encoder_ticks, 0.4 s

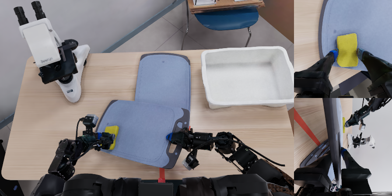R joints 6 45 -44 87 -66 -8 39, 213 -30 140, 21 89 -41, 15 39 91, 7. L joints 9 -47 15 83 -63 -16 37, 246 209 67, 41 -43 -80, -20 -90 38, 51. Camera -3 1 994, 40 5 -91, -1 -100 -6
2113,2562,1549,3039,1299,1957,2489,7,2152,1518,2219,2987,1327,1871,2471,51

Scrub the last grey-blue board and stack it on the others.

2112,2562,1550,3044,1302,1959,2489,0,2224,1517,2241,3168,1364,1932,2477,10
